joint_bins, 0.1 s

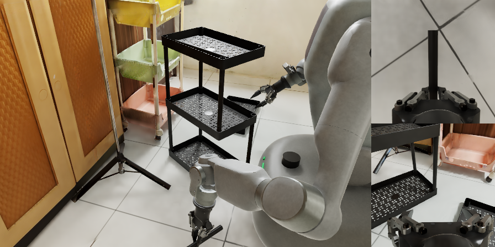R joints -88 76 79 96 -4 -8 -68, 305 -459 230, 75 30 -59, 38 -92 2, 97. L joints 42 -44 26 -90 54 10 68, 355 295 68, 10 15 -98, -83 55 0, 17. Camera 147 913 952, 30 -79 -53, -94 -34 -2

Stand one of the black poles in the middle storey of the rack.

128 128 128 128 128 128 128 255 128 133 122 121 114 125 132 0
